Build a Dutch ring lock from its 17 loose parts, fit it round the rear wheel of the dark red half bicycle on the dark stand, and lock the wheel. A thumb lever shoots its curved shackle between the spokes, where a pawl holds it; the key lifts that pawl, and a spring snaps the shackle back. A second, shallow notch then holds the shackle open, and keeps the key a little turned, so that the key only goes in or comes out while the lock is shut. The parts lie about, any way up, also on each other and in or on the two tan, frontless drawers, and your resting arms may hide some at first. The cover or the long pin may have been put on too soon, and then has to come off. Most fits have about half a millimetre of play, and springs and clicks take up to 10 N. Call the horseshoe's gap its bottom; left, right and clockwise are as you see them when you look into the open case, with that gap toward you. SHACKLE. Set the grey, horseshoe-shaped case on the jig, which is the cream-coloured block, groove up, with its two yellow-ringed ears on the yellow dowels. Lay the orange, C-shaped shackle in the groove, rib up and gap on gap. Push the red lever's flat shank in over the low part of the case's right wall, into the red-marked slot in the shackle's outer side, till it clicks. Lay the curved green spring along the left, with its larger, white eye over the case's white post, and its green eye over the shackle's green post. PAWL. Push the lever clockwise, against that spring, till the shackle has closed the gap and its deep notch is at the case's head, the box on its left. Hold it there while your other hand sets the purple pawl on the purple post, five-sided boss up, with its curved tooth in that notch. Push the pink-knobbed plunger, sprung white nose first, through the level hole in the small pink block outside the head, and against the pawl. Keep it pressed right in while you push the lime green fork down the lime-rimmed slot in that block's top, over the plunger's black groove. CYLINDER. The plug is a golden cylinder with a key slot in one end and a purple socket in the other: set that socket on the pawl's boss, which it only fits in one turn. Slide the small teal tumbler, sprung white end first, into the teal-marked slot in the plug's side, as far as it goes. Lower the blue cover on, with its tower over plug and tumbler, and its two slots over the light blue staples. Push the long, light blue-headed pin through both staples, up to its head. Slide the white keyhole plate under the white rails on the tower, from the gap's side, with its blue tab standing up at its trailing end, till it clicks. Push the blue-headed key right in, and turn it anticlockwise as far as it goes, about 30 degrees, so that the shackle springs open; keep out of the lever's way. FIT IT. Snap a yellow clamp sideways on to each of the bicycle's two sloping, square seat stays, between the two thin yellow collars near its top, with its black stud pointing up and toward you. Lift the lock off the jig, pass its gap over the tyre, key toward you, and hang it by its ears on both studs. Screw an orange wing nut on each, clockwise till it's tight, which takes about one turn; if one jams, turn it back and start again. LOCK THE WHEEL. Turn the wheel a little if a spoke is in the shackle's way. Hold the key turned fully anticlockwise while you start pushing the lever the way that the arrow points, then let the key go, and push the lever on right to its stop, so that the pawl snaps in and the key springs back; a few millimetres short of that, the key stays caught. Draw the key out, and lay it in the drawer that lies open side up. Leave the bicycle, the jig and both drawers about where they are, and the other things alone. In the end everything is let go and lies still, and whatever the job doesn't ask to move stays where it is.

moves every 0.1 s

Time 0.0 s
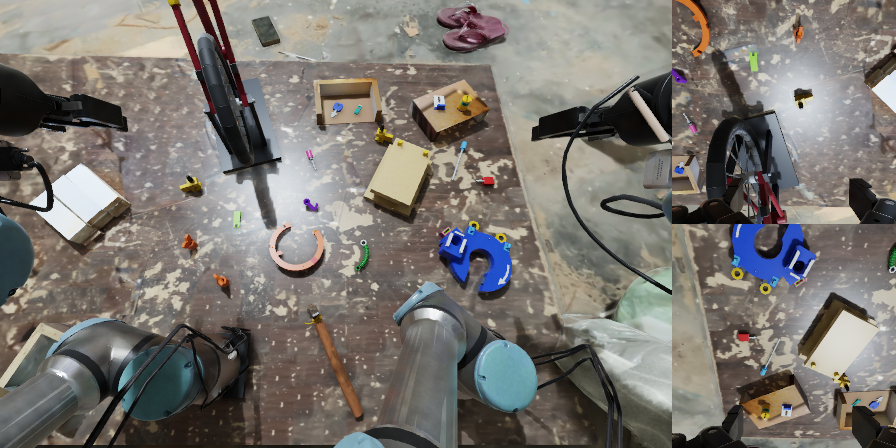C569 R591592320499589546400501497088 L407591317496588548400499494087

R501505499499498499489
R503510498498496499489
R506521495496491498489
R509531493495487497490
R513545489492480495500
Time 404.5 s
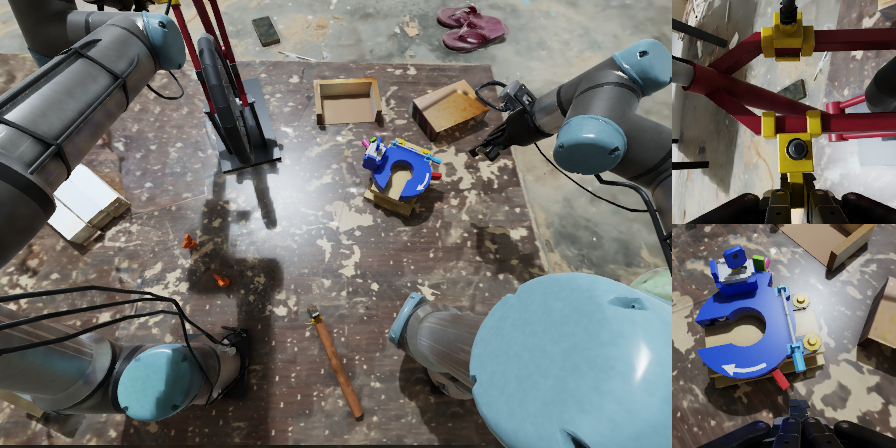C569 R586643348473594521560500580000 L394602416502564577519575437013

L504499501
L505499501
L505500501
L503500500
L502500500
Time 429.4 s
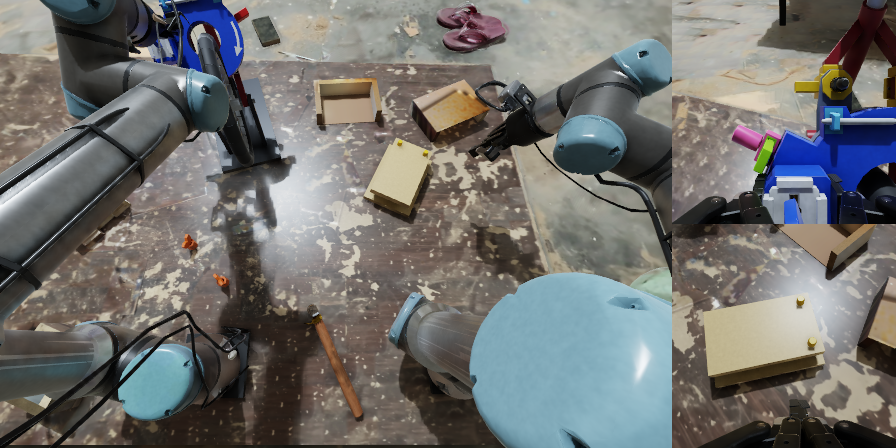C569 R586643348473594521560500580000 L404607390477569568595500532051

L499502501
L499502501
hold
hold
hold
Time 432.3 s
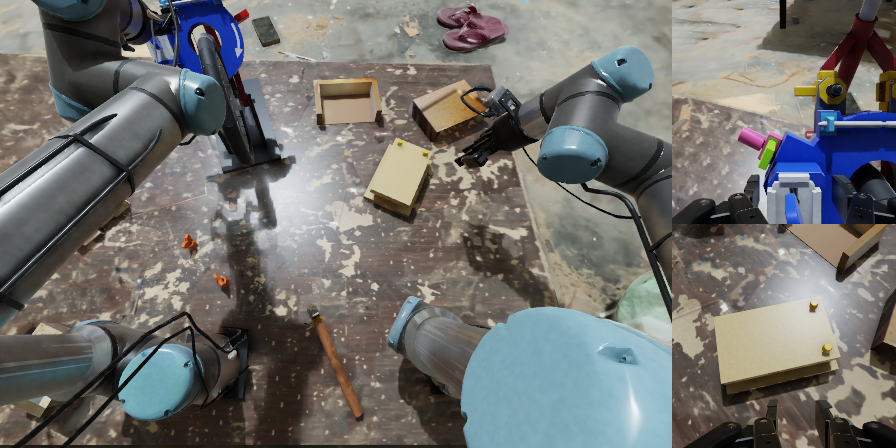C569 R577645344474594520561500579034 L405602386477569569595500532063

R419514463496502496500 L509476473
R411515459496502496500 L508480476
R406516456496502496500 L505487483
R404516455496502495500 L504493489
R402517454496502495500 L502498494
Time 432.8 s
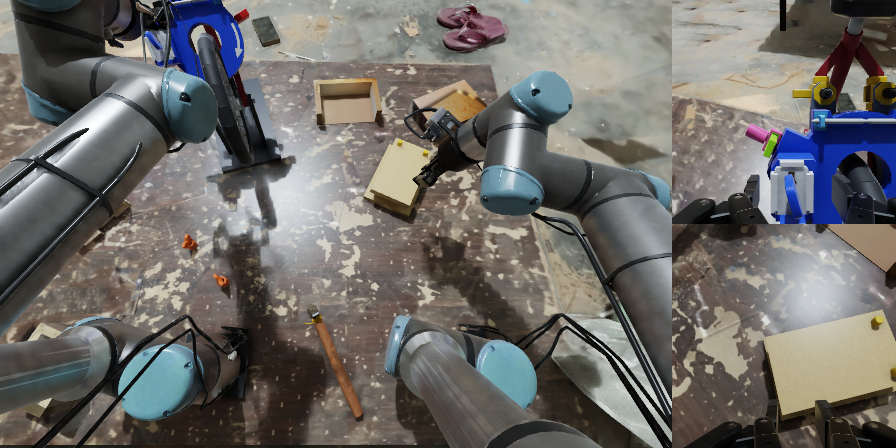C569 R551649332478596516562501578034 L407596380477569569595500532063

R402517453496503495500 L501500497
R401517453496503495500 L501502499
R401516453496503495500 L501502499
R401517453496503496500 L501502499
R401517453496502496500
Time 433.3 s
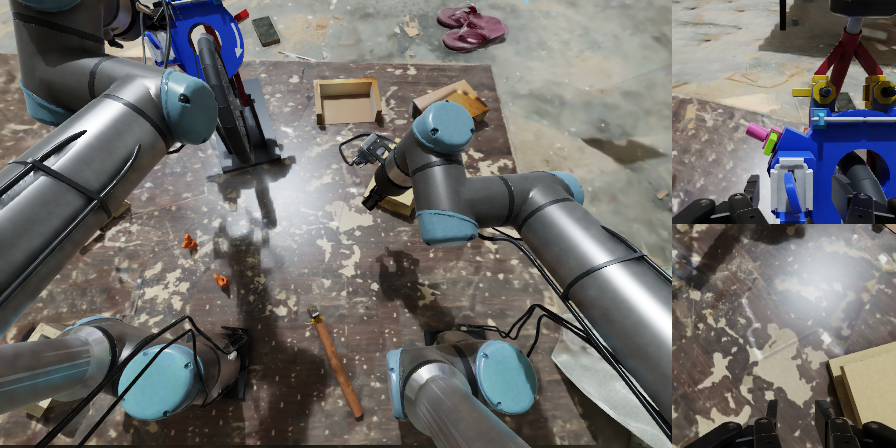C569 R521654317484598512564501577034 L408596379477569569595500532063

R401517453496502496500
R401516454497502495500
R401516454497502495500
R401516454497503495500
R400516454496503495500
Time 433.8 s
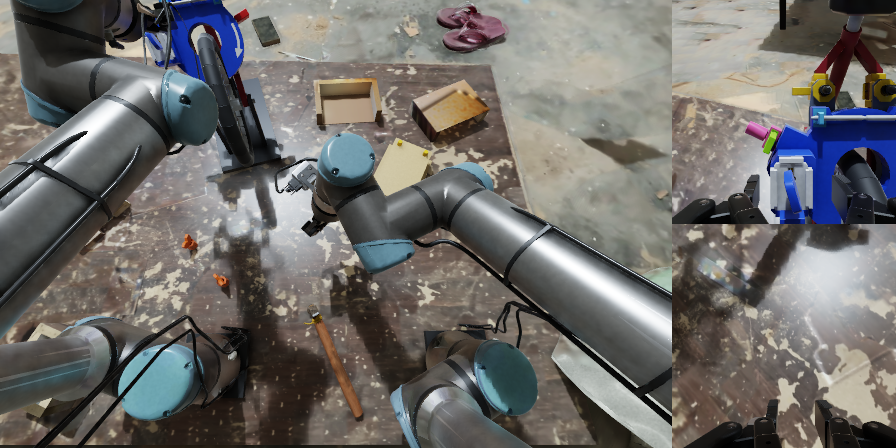C569 R492659303489599509566501575034 L408596379477569568595500532063

R400516454496503495500
R400517454496502496500
R400517453496502495500
R400517453496502496500
R400517453496502495500
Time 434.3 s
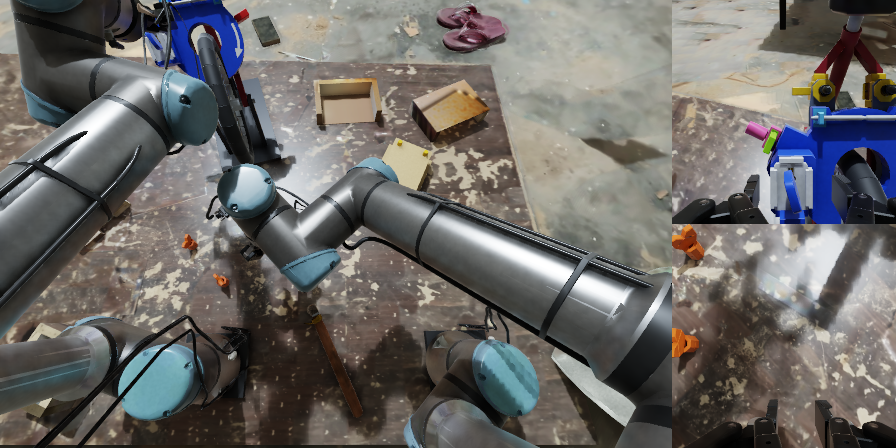C569 R462664290494600505568501574034 L408596379477569568595500532063

R403517454496503495500
R406517456496503495500
R416515460497502496500
R426513465497502497500
R443511473498501497500
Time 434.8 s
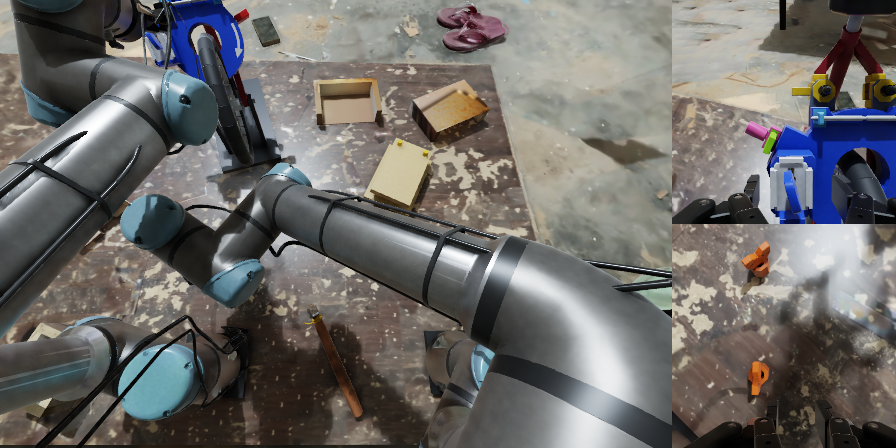C569 R436668277498600501569500572034 L408596379477569569595500532063

R457508479
R472506486
R483503491
R491502495
R495501498
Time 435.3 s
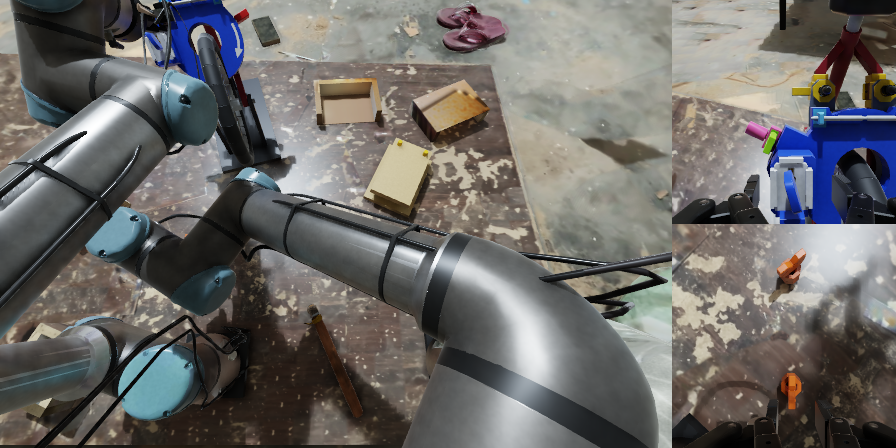C569 R427670273500600500570500572034 L408596379477569569595500532063

R498501499
hold
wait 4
R500506500
R500512500
R500524500
